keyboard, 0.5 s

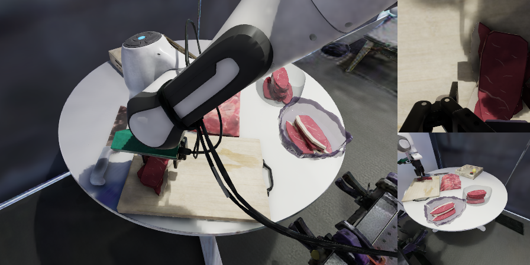R -82 549 426, 2 100 0, -98 2 18, 80. Camera 606, 2 71 70, 100 -3 0

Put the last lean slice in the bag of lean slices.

> x1
